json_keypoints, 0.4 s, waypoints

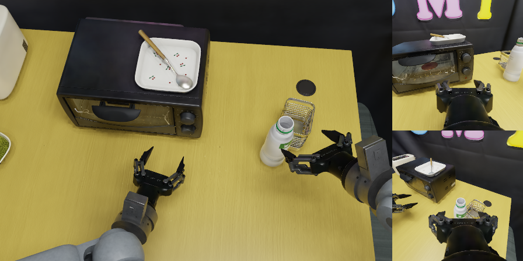R 484 -224 211, 66 38 -64, 51 -86 1, 101. L 473 73 107, 90 -19 -39, -23 -97 -7, 77. Camera 94 -28 995, 45 4 -89, 8 -100 0
{"right": {"points": [404.7, -270.5, 288.0, 453.7, -172.4, 210.4, 514.7, -276.6, 211.2]}, "left": {"points": [364.7, 95.6, 153.4, 461.7, 26.3, 103.2, 484.1, 119.9, 110.1]}}

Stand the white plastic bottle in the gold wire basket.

{"right": {"points": [400.1, -275.2, 283.8, 449.3, -176.7, 206.5, 509.9, -282.4, 206.4]}, "left": {"points": [345.4, 127.6, 169.6, 433.5, 41.7, 125.0, 467.9, 140.5, 125.4]}}
